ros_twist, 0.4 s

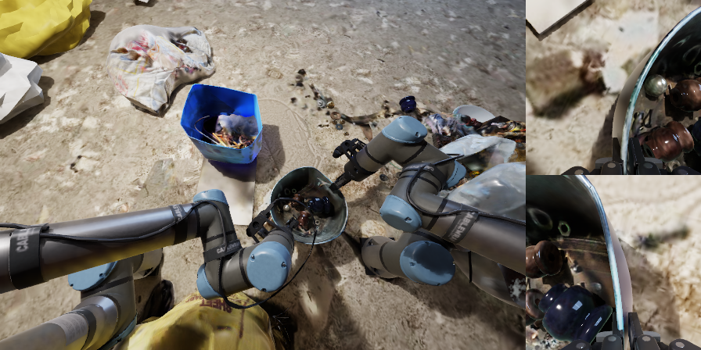R 253 -278 126, -17 23 -96, 56 -78 -28, 8. L 95 -80 132, 26 -21 -94, 71 -62 34, 9. Camera 72 -2 761, 34 0 -94, 0 -100 0

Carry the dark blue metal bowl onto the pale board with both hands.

right_twist: {linear: {x: 0.000, y: 0.000, z: -0.001}, angular: {x: 0.00, y: 0.00, z: 0.00}}
right_gripper: {position: 0.000}
left_twist: {linear: {x: 0.000, y: 0.001, z: -0.001}, angular: {x: 0.00, y: 0.00, z: 0.00}}
left_gripper: {position: 0.000}
